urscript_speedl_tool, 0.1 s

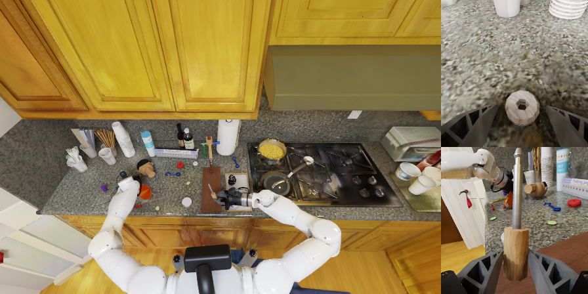R -42 1004 527, -94 26 22, 27 21 94, 23. L -638 1098 698, -45 68 58, 80 0 61, 51. Camera 1111, -1 74 68, 100 1 0

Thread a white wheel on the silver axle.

speedl(in_tool([0.000, 0.000, 0.000, 0.00, 0.00, 0.00]), a=5) # right
rq_move(255) # right
speedl(in_tool([-0.001, 0.004, 0.020, 0.00, 0.00, 0.00]), a=5) # left
rq_move(90) # left
